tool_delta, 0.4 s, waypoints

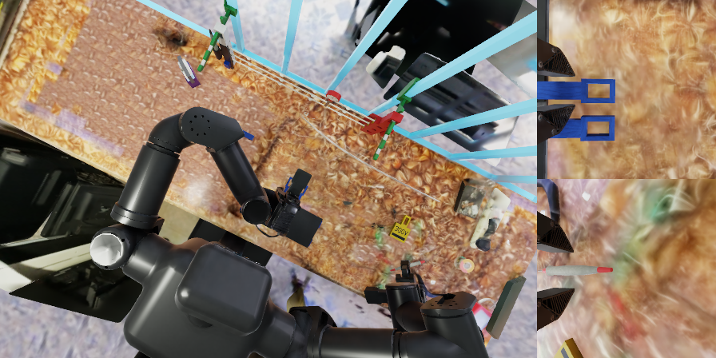R 523 965 -355, 48 87 13, -26 0 97, 41. L 69 970 -73, 9 98 16, 89 0 -46, 32. Camera 996, 0 100 -2, 100 0 0

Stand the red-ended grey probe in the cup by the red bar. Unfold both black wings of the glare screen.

R499500511499500499499 L499500507500500500501
